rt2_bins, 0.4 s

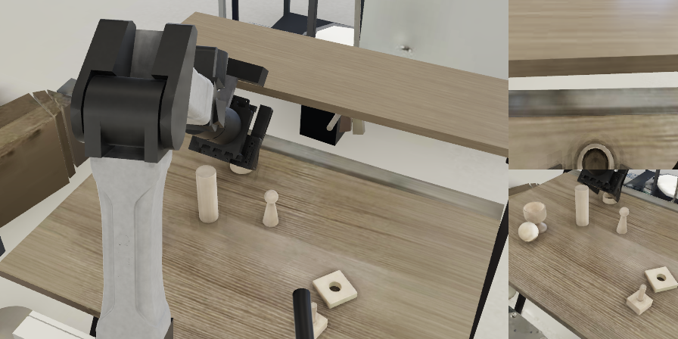R 452 124 20, 73 0 -68, 0 -100 0, 64. Camera -266 -279 696, 68 35 -65, 46 -89 0

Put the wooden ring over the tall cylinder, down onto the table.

0 128 128 127 128 128 128 37
